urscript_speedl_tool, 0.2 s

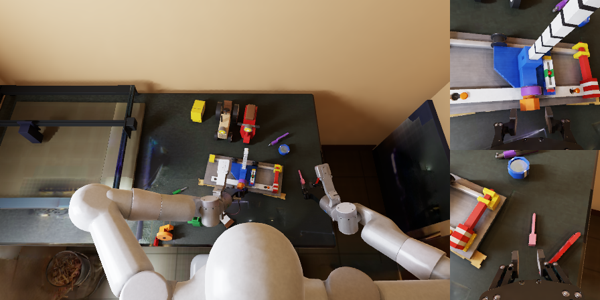R 325 1119 360, -22 73 65, 95 0 32, 26. L 49 1127 354, 38 76 53, 92 -34 -18, 41. Camera 1191, 0 91 42, 100 0 0

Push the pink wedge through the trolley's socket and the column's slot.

speedl(in_tool([-0.011, 0.014, 0.016, -0.15, -0.04, 0.10]), a=5) # right
rq_move(160) # right
speedl(in_tool([0.000, 0.000, 0.000, 0.00, 0.00, 0.00]), a=5) # left
rq_move(103) # left
